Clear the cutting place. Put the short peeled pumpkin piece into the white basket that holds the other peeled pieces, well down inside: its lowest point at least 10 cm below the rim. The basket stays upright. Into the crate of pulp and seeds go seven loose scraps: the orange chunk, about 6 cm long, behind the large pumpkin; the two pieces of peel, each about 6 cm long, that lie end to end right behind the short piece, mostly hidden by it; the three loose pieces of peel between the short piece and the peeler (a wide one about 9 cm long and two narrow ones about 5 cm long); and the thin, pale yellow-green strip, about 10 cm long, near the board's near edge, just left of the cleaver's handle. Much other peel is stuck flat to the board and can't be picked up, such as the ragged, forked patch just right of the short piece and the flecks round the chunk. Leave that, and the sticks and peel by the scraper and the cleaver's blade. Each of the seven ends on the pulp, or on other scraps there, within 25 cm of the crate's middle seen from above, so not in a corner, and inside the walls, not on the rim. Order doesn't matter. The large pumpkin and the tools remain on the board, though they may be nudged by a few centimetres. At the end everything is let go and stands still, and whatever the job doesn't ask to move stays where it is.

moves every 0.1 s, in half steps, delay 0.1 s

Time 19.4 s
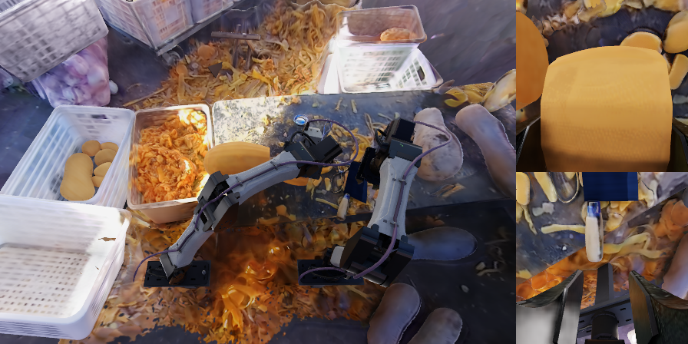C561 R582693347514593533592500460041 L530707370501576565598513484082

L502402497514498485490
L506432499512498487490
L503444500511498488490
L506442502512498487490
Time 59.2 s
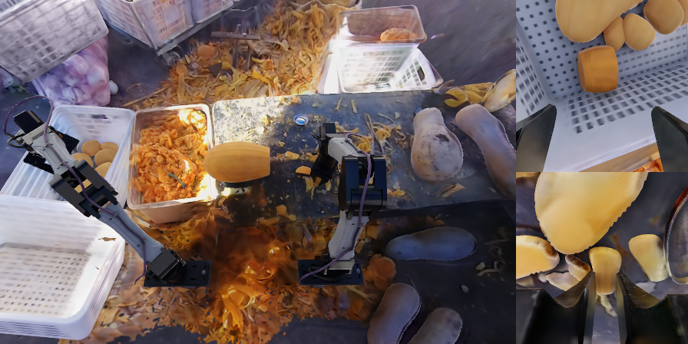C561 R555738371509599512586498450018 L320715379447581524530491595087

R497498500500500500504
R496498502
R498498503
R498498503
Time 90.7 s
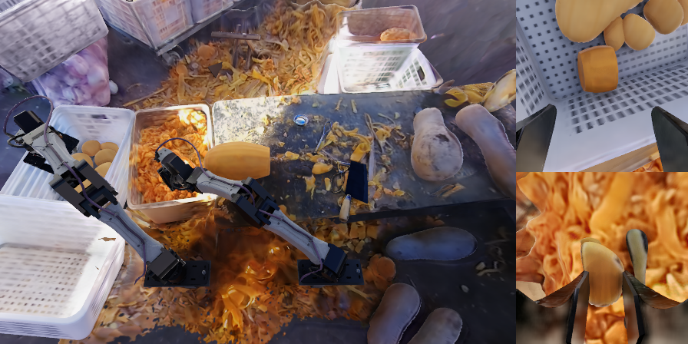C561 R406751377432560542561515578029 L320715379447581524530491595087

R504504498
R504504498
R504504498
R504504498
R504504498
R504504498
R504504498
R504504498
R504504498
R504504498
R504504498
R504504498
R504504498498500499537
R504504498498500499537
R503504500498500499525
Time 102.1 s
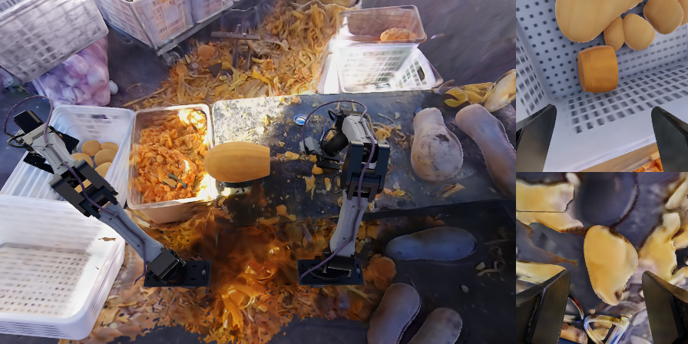C561 R558732385458590493487502599065 L320715379447581524530491595087

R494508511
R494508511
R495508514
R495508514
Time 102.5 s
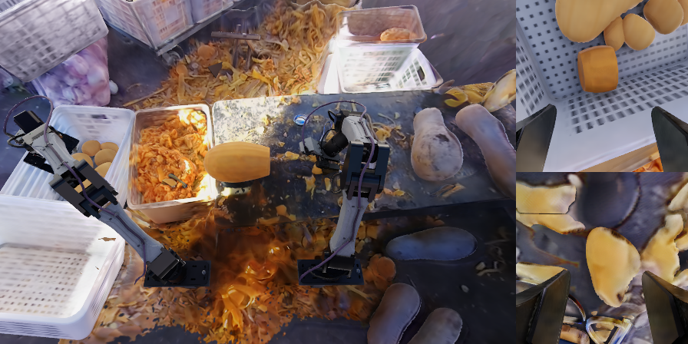C561 R558733384458590492488503599065 L320715379447581524530491595087

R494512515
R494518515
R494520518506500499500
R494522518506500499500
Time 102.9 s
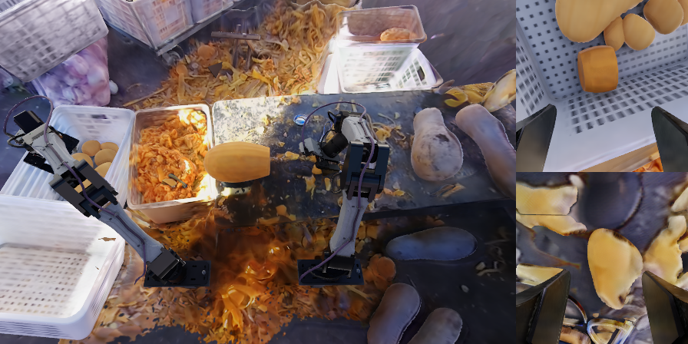C561 R557734384458590492488503599065 L320715379447581524530491595087

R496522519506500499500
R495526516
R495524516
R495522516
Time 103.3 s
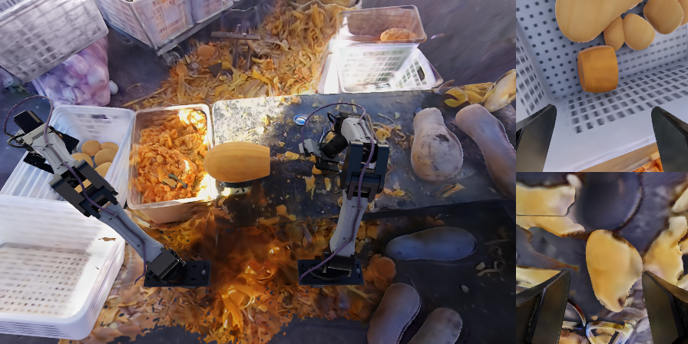C561 R557735384458590492488503599065 L320715379447581524530491595087

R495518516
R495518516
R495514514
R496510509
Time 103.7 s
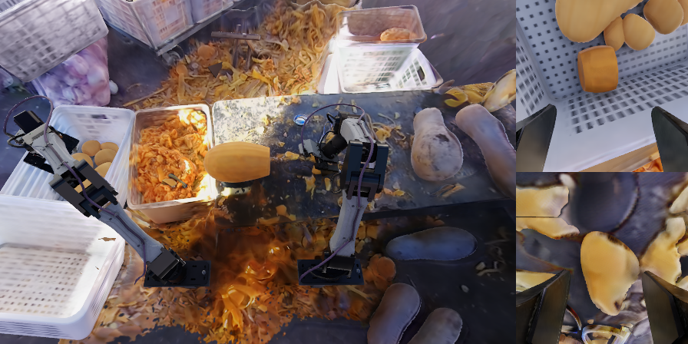C561 R557737385458590493488502599065 L320715379447581524530491595087

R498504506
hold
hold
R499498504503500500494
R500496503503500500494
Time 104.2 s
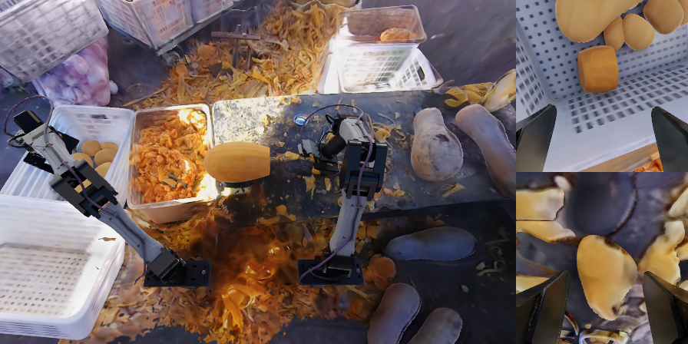C561 R557737386458591494488501599063 L320715379447581524530491595087

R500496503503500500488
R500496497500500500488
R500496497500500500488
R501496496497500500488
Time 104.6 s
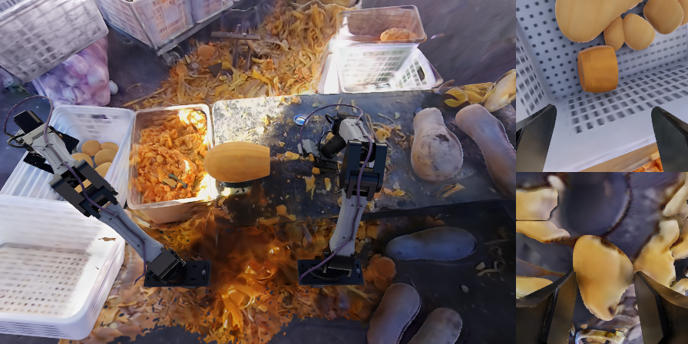C561 R557737387458591495488500599048 L320715379447581524530491595087

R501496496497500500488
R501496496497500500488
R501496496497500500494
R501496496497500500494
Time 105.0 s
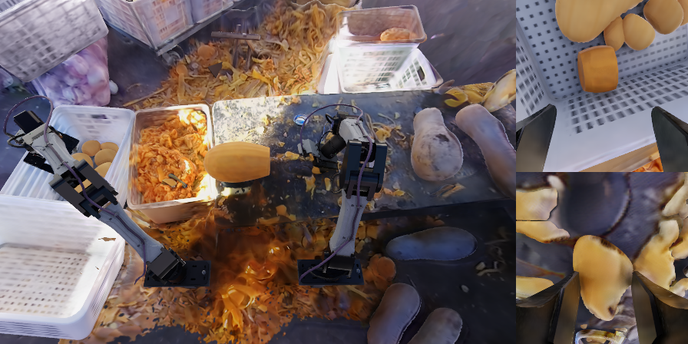C561 R557737387458591495488500599045 L320715379447581524530491595087

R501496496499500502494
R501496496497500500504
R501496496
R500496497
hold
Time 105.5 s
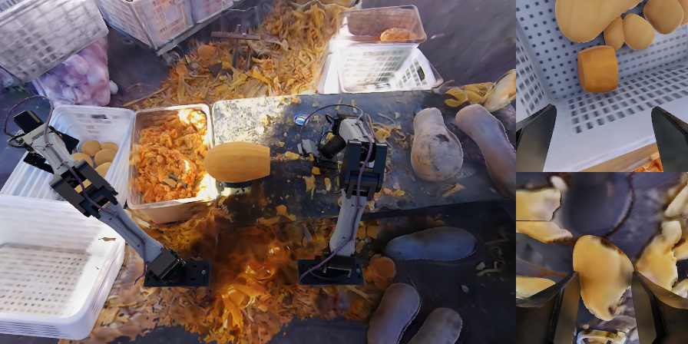C561 R557737386458591494488501599045 L320715379447581524530491595087

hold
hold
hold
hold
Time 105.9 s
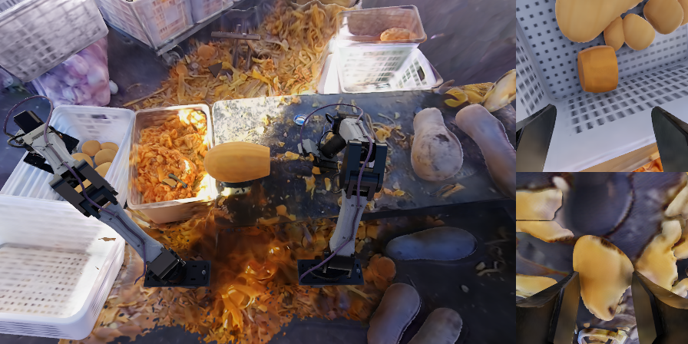C561 R557736386458591494488501599045 L320715379447581524530491595087

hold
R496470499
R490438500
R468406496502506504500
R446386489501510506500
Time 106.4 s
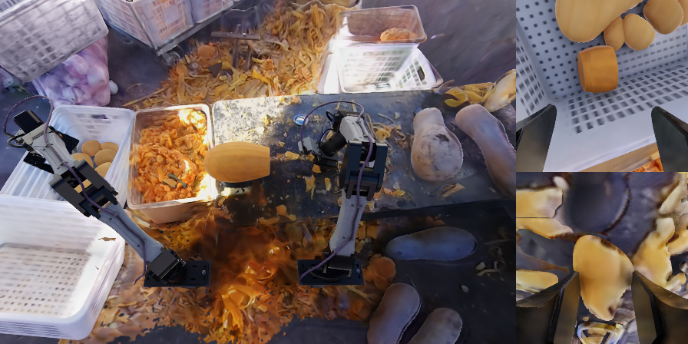C561 R556732387458591494488502599045 L320715379447581524530491595087

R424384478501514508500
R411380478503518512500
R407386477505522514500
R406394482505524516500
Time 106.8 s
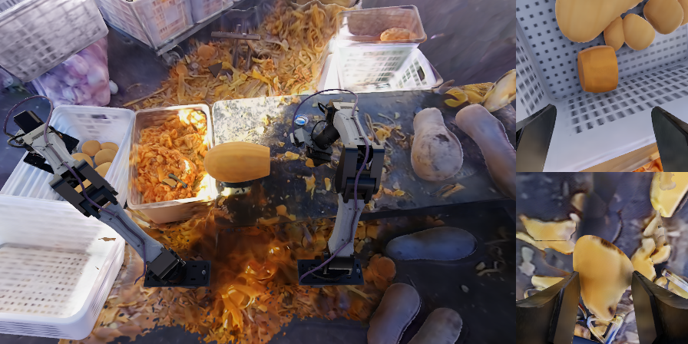C561 R545719385457590494493503600045 L320715379447581524530491595087

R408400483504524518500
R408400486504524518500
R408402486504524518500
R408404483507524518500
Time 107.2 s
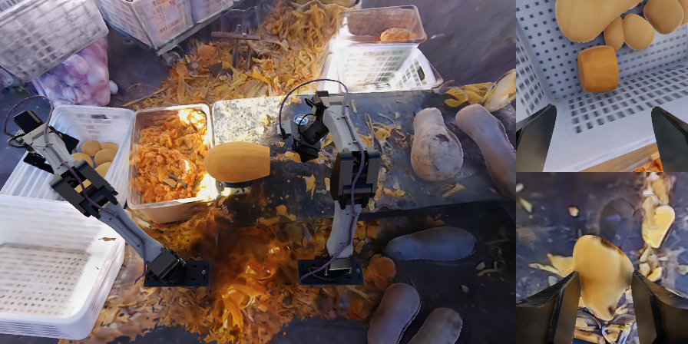C561 R532709383453588498502504600045 L320715379447581524530491595087

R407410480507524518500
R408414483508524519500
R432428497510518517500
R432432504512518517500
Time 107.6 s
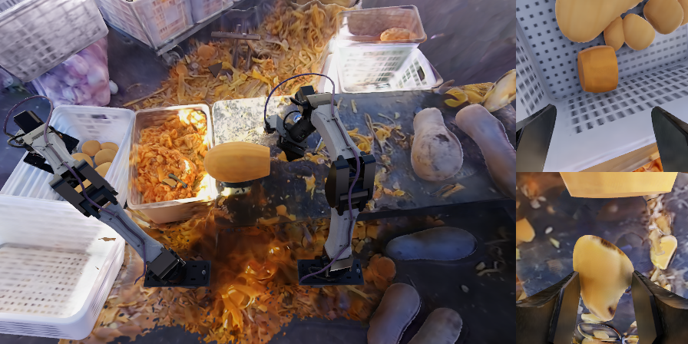C561 R519702378451587498510508599045 L320715379447581524530491595087

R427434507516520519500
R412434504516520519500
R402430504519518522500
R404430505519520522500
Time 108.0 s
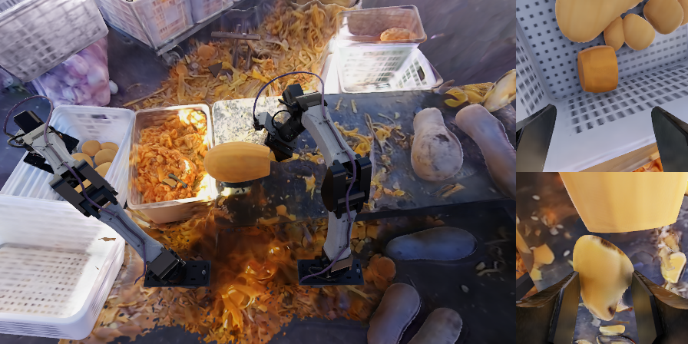C561 R509699376449586500517511598045 L320715379447581524530491595087

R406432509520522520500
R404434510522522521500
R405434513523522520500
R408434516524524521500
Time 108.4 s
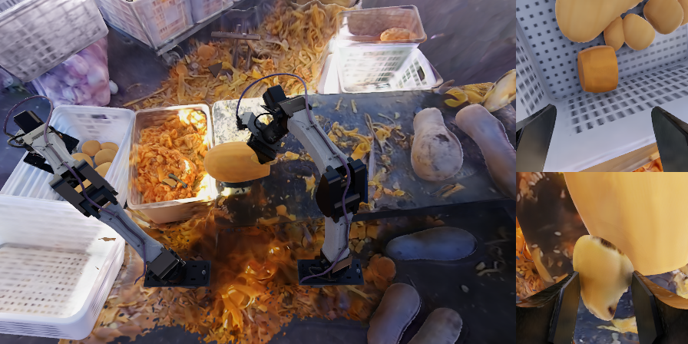C561 R495696372446584502524513596045 L320715379447581524530491595087

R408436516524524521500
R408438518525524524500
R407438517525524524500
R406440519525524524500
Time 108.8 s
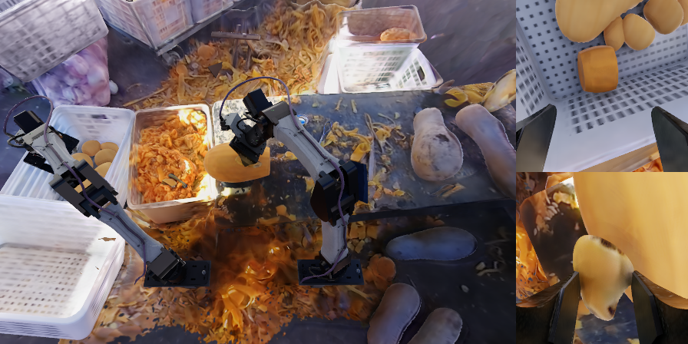C561 R483695370445583508532512594045 L320715379447581524530491595087

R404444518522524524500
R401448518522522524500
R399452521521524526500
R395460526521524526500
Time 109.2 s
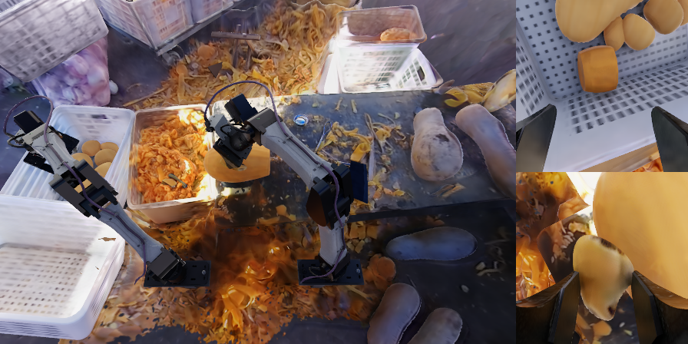C561 R471693366443581514539511592045 L320715379447581524530491595087

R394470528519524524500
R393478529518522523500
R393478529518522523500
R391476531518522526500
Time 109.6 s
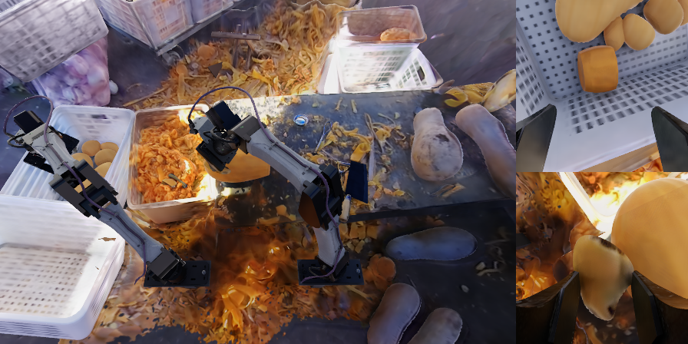C561 R458695364442580519545511589045 L320715379447581524530491595087

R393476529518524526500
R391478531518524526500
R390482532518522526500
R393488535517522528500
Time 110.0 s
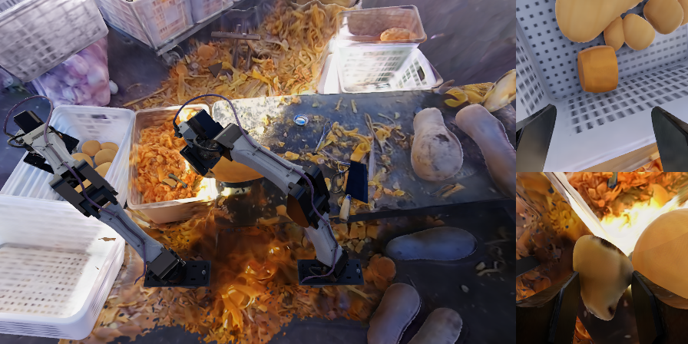C561 R445698363442578524551512585045 L320715379447581524530491595087

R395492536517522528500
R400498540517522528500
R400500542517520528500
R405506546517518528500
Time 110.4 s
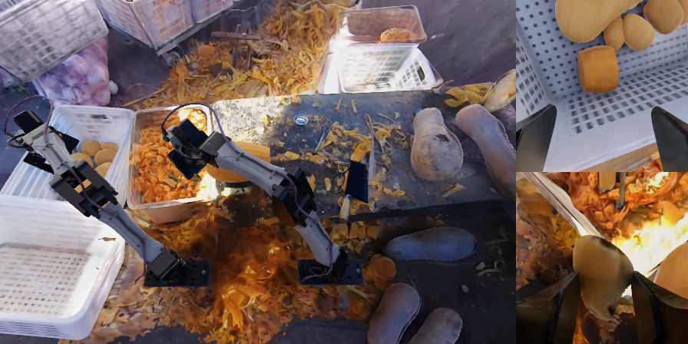C561 R434706364443577528557513581045 L320715379447581524530491595087

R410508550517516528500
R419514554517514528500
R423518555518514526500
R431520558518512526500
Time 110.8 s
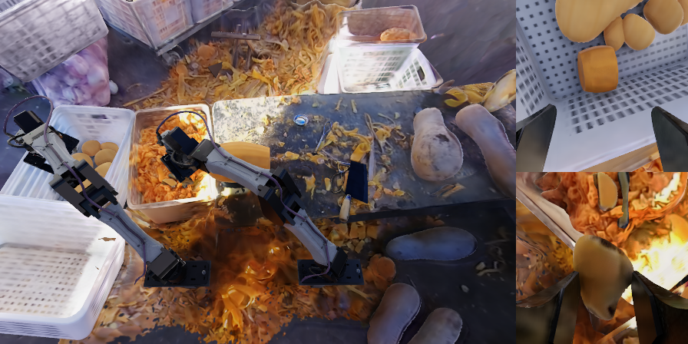C561 R427716367443576531561514578045 L320715379447581524530491595087

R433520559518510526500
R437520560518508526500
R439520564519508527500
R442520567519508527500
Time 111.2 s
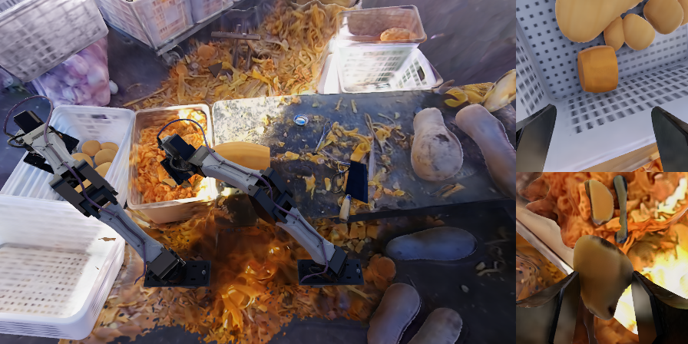C561 R423728370443576533563514577045 L320715379447581524530491595087

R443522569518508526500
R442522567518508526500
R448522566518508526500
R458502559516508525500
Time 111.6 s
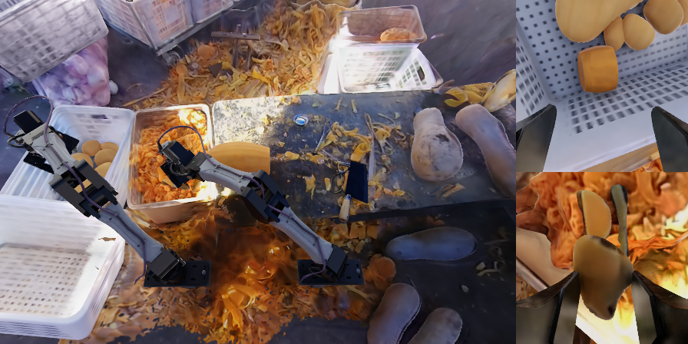C561 R419740374442575533563514576045 L320715379447581524530491595087

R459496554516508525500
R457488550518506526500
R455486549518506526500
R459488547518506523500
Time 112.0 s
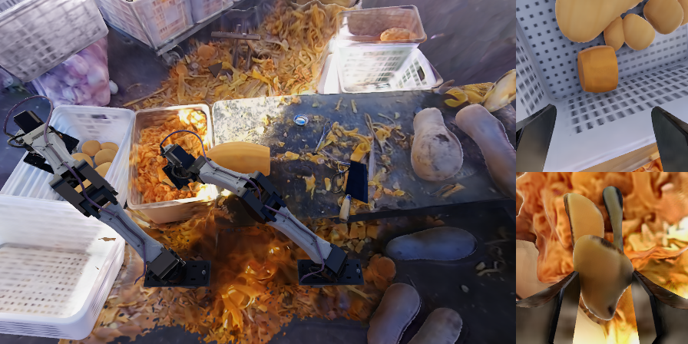C561 R417747375442574534563515576045 L320715379447581524530491595087

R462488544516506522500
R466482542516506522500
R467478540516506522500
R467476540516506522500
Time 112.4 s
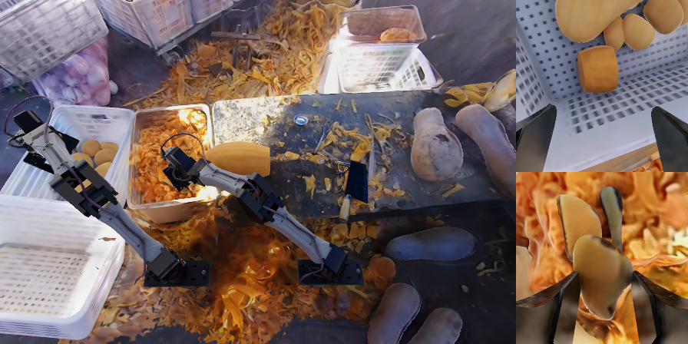C561 R416751376442574534563515576045 L320715379447581524530491595087

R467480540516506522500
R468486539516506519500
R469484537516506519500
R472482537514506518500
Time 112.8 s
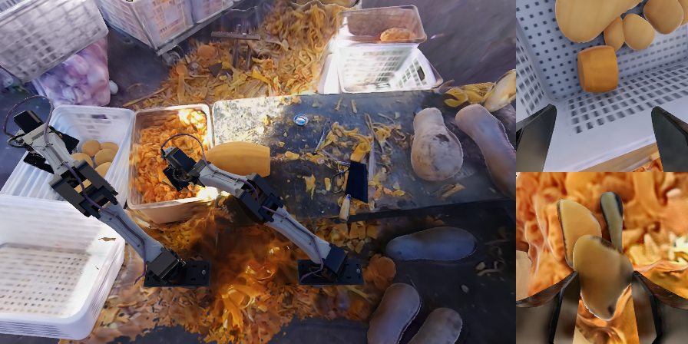C561 R415752377441572535563515576045 L320715379447581524530491595087

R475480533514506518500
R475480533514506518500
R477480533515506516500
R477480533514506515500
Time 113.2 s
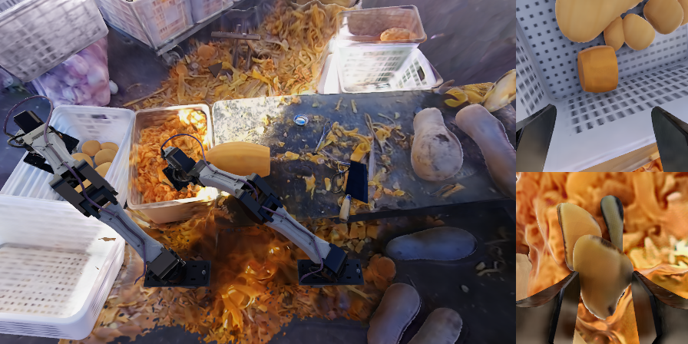C561 R415751377440571536563516576045 L320715379447581524530491595087

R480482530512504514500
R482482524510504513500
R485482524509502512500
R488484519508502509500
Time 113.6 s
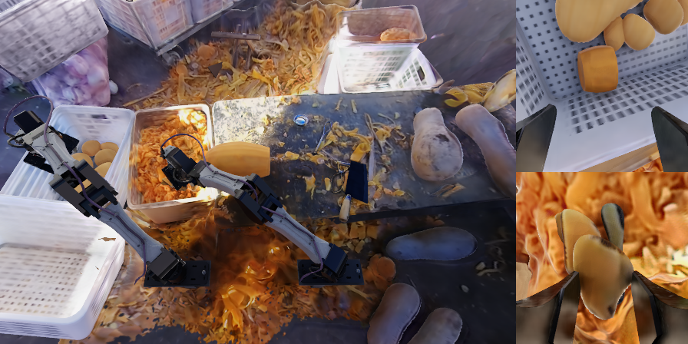C561 R413751379438568539564515575045 L320715379447581524530491595087

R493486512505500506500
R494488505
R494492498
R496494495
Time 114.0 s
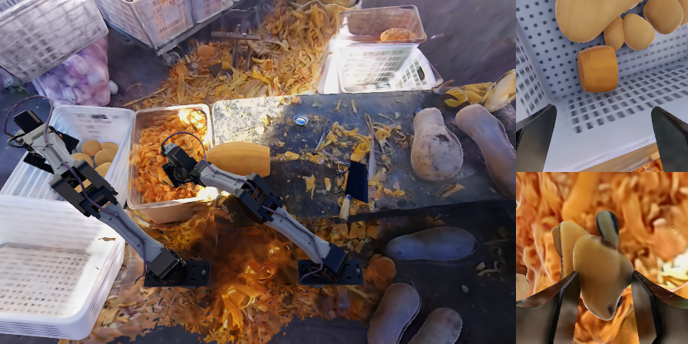C561 R412750382437566541565515575045 L320715379447581524530491595087

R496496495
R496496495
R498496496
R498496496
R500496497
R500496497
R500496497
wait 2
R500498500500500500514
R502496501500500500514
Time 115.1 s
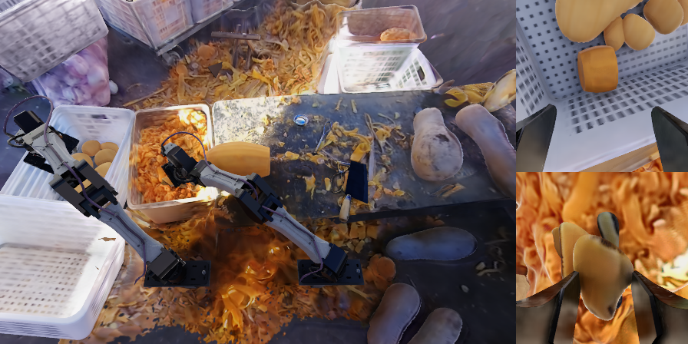C561 R412750382437565541565515575047 L320715379447581524530491595087

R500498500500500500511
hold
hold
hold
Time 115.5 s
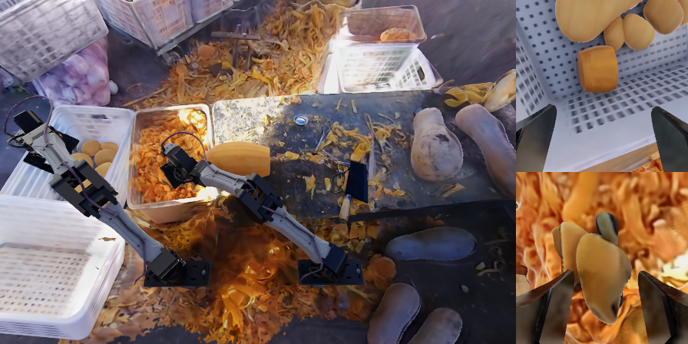C561 R412750382437565541565515575058 L320715379447581524530491595087

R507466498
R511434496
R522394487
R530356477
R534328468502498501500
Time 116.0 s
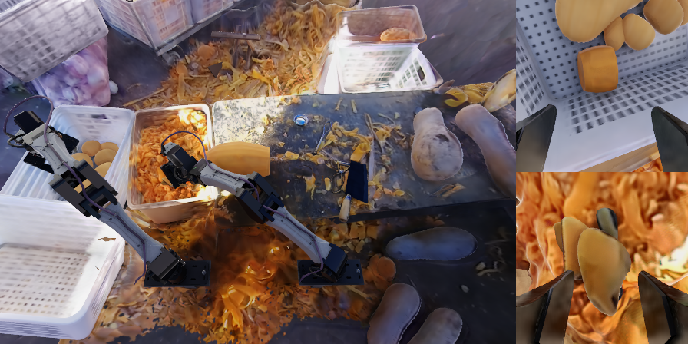C561 R415744380438567540565515575058 L320715379447581524530491595087

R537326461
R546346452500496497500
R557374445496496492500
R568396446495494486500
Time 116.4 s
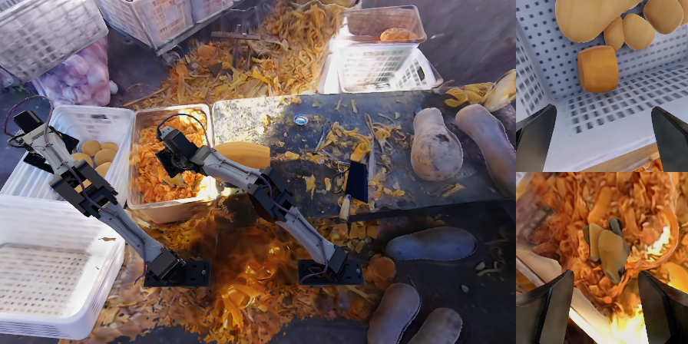C561 R419715377435563543564516575058 L320715379447581524530491595087

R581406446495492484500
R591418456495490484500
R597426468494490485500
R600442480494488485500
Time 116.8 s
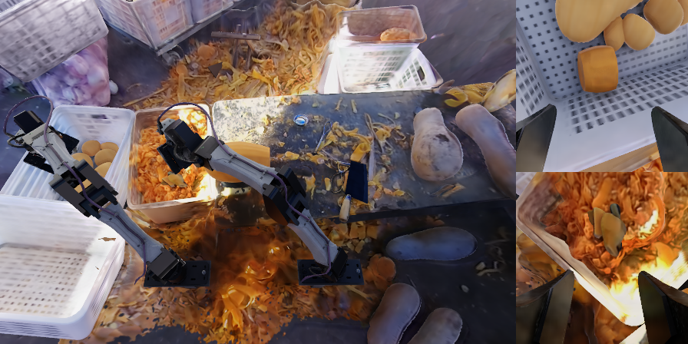C561 R429701371436566540562513577058 L320715379447581524530491595087

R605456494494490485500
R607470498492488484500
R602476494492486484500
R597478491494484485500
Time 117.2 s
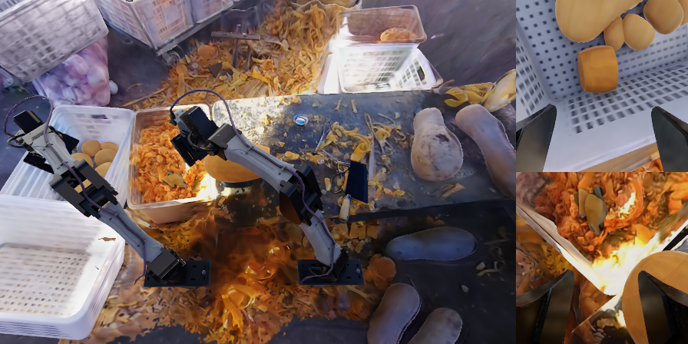C561 R443695375439570538561510578058 L320715379447581524530491595087

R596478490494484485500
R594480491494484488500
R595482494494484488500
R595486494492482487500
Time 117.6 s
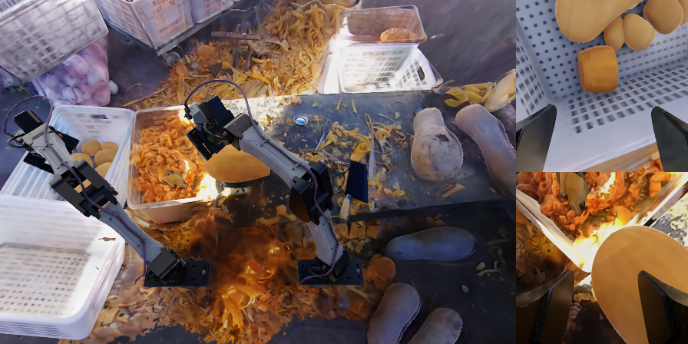C561 R456692379441573535558508581058 L320715379447581524530491595087

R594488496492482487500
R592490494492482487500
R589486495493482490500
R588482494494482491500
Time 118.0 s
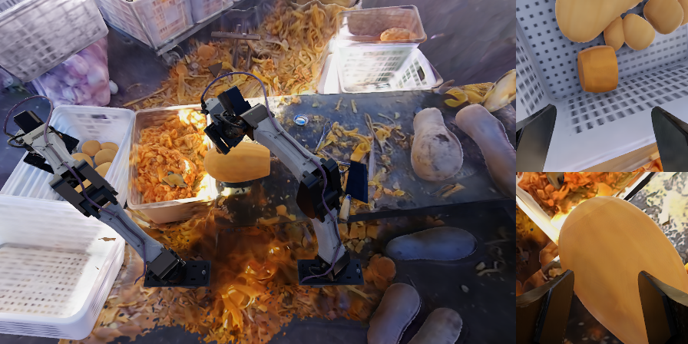C561 R470693383445578531555506583058 L320715379447581524530491595087

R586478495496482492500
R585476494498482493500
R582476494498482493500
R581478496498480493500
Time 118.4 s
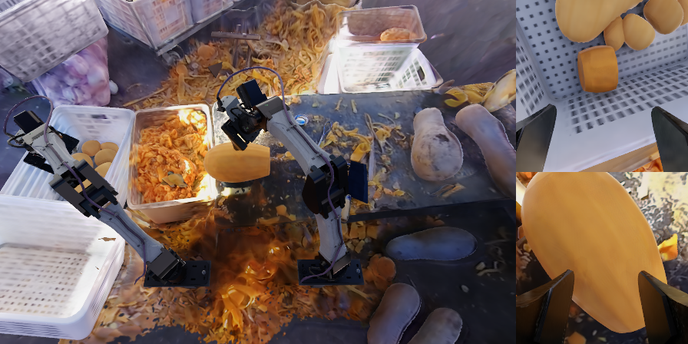C561 R483694387448581527552505586058 L320715379447581524530491595087

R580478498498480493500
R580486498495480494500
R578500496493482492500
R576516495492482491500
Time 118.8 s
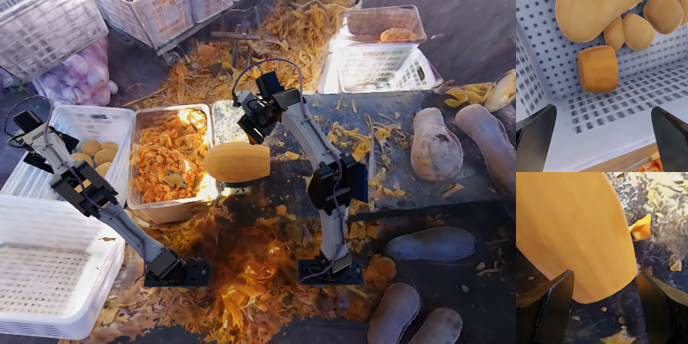C561 R497691392449582527547501588058 L320715379447581524530491595087

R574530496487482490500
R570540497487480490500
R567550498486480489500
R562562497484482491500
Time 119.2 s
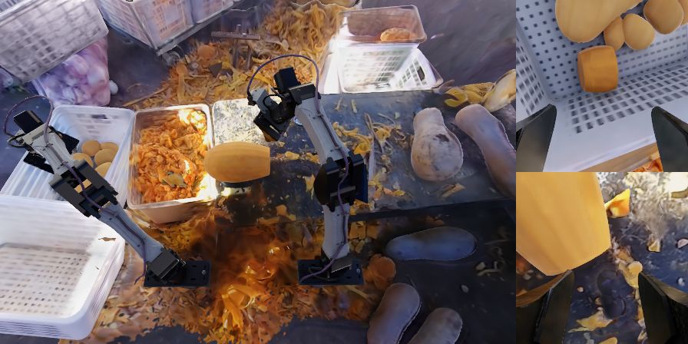C561 R509694396453585524542498590058 L320715379447581524530491595087

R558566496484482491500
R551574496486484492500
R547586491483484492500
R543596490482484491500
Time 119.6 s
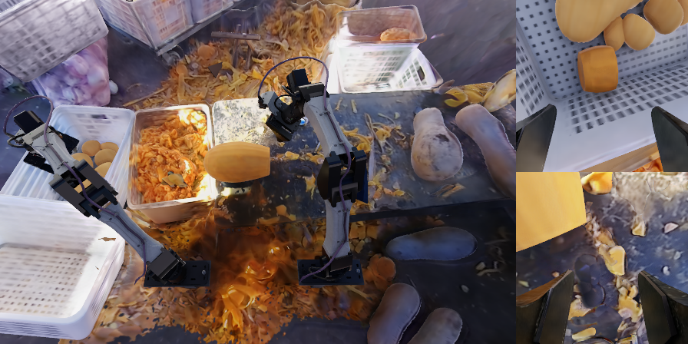C561 R519701399456587521538497593058 L320715379447581524530491595087

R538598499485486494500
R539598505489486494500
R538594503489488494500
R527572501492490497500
